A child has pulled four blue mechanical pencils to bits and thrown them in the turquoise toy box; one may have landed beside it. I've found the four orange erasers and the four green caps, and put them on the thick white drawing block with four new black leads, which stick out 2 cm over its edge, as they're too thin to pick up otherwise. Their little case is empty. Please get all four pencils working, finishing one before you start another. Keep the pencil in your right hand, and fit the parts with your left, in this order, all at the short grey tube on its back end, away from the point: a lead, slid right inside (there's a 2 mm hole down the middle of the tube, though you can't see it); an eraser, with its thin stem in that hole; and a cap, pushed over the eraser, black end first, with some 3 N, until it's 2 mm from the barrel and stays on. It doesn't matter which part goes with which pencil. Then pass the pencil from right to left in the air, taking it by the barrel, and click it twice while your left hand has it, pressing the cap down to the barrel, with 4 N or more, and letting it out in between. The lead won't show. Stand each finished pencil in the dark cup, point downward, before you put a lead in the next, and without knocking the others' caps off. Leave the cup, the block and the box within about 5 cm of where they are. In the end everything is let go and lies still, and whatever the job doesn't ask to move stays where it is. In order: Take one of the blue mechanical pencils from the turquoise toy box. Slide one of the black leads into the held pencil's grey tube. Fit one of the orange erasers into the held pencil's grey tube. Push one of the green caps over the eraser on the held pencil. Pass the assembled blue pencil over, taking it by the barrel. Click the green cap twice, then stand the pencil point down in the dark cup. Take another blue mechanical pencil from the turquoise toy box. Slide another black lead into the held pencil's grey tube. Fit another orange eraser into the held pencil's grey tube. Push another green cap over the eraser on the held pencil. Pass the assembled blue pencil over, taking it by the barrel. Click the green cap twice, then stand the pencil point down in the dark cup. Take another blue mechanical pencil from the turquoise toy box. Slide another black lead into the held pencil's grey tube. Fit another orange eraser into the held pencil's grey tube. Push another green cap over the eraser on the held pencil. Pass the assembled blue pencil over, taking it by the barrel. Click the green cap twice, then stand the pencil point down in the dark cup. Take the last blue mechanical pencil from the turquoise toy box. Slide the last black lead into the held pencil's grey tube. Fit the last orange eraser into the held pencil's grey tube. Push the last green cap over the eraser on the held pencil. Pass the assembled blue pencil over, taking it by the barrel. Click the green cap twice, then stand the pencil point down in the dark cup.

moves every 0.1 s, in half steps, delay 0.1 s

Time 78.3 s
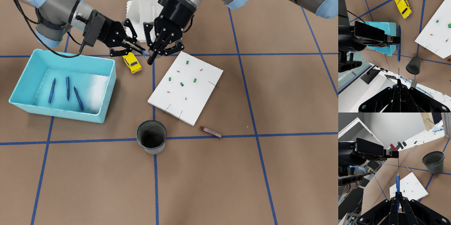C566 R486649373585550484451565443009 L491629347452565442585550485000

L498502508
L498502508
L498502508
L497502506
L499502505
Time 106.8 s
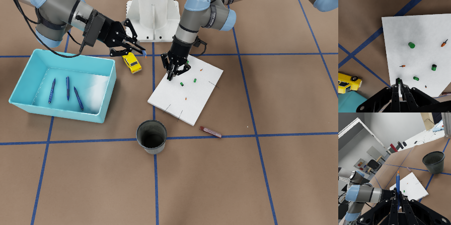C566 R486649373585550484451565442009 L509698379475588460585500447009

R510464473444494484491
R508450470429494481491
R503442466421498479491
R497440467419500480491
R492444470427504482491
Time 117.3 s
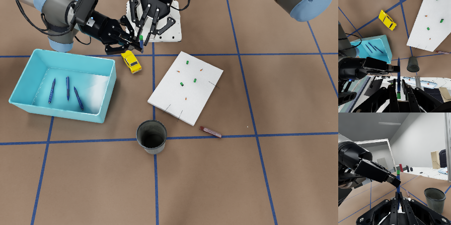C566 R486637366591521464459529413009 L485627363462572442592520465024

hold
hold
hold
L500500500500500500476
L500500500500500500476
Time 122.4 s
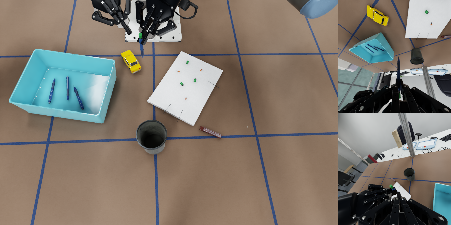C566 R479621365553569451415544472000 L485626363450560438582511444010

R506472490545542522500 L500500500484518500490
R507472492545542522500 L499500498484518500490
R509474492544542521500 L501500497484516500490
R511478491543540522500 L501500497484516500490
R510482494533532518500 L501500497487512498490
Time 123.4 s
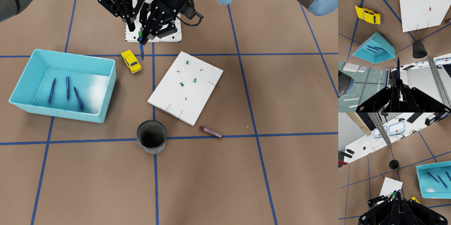C566 R481615363520594471406527522000 L485626363440551439572502431010

R512492497526524513500
R512494497522520510500
R512496497519518510500
R512496497519518510500
R512498500517516509500
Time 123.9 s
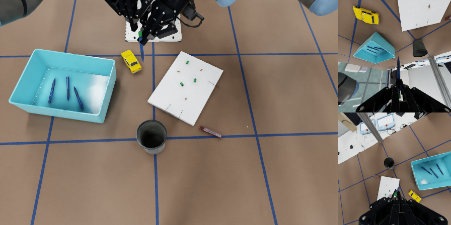C566 R483615362511598482408517535000 L485626363439550439571500429010

R512498500517516509500
R512498500516514507500
R509498499513512506500
R509498499513512506500
R509500499513512506500
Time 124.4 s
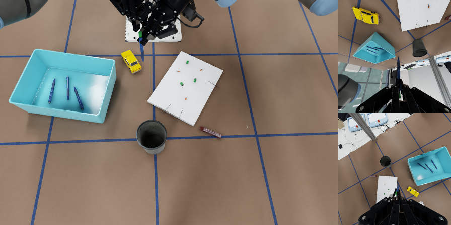C566 R484614362506599489411510544000 L485626363439550439571500429010

R509500499513512506500
R509500499513512506500
R510500501512510505500
R510500501512510505500
R510500501512510505500
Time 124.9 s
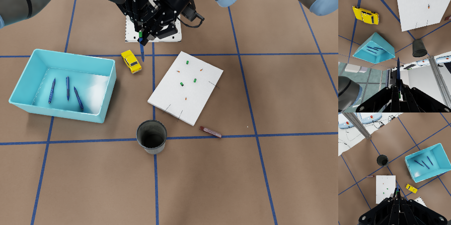C566 R485615362502600496413504550000 L485626362439551439571500429010

R509500499510510506500
R507500500507508505500
R504500500504504502500
R504498500
hold
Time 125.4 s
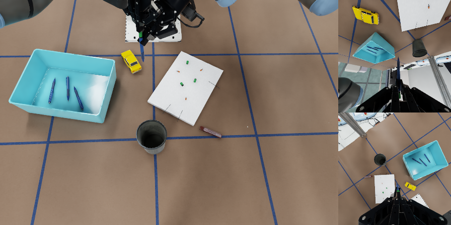C566 R486615362500600500415500553000 L485626362439551439571500429010

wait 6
R500504500
R500506500
R500508500
R498510501
R497512499
R498512501
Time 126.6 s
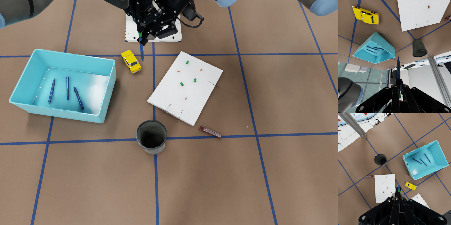C566 R486615362500600500415500553000 L485626363439551439571500429010

R498514501
R499514503
R499514503
R499514503
R499514503
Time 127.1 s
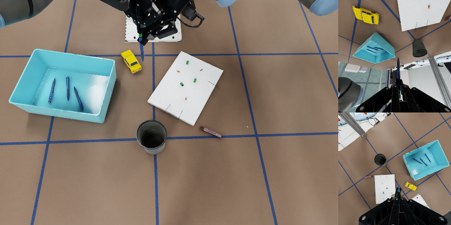C566 R486616362500600500416500553000 L485626363439551439571500429010

R498514501
R498512501
R498510501
R499508503
R499506503
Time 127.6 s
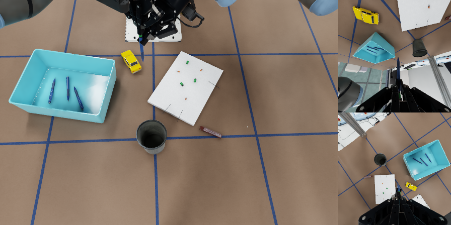C566 R486617362500600500415500553000 L485626363439551439571500429010

R499506503
R499504503
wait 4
R498490501
R498482501
R498482501
R500482500
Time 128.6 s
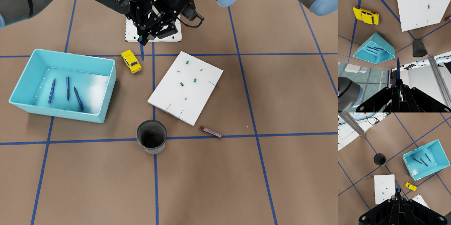C566 R486618362499600500416499554000 L485626363439551439571500429010

R502484499
R501486497
R502492499
R501494497
R502498499
R502500499
R502502499
R502504499
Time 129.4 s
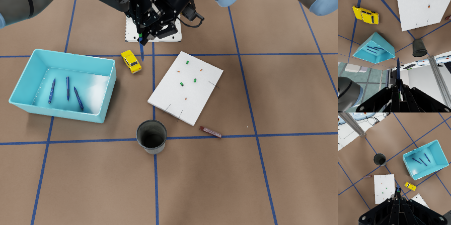C566 R486616363499600500416499553000 L485626363439550439571500429010

R499506498
R500508500
R500508500
R500508500
R500506500
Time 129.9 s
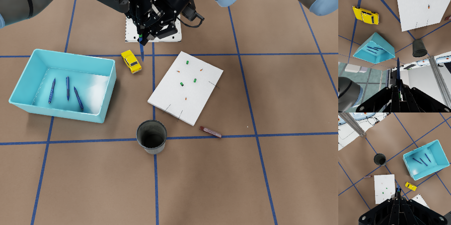C566 R486617362500600500415500553000 L485626363439551439571500429010

R500504500
hold
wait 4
R486472499500500500522
R471442498500500500522
R433418497500484500522
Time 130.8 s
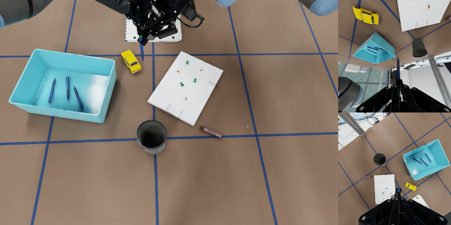C566 R486617362500600500416499553000 L485626363439551439571500429010

R403396492500468500522
R415416494500470500510
R435438496500476500500
R461464497500486500500
R478480499500492500500
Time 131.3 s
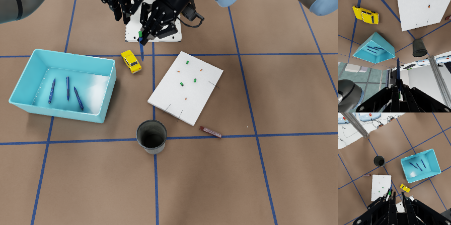C566 R475606362499600501410499544022 L485626363439550439571500429010

R490490499
R495492499
R497496499
hold
hold
